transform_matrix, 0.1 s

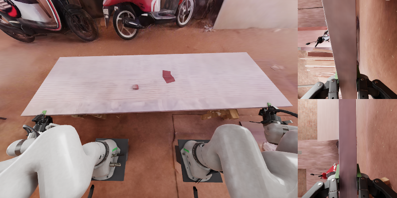R 371 -1070 -14, 93 -37 1, -1 -3 -100, 32. L 275 910 -14, 98 20 0, -1 4 -100, 32. Camera 65 12 694, 45 0 -89, 1 -100 0
right matrix: -0.370 -0.006 0.929 0.371 -0.928 -0.033 -0.370 -1.070 0.033 -0.999 0.007 -0.014; gripper: 0.032
left matrix: 0.198 -0.012 0.980 0.275 -0.979 0.036 0.199 0.910 -0.038 -0.999 -0.004 -0.014; gripper: 0.032

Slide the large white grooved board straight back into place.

right matrix: -0.395 0.023 0.918 0.336 -0.918 -0.026 -0.395 -1.073 0.015 -0.999 0.031 -0.008; gripper: 0.000
left matrix: 0.204 0.018 0.979 0.292 -0.979 0.034 0.203 0.931 -0.030 -0.999 0.024 0.007; gripper: 0.000
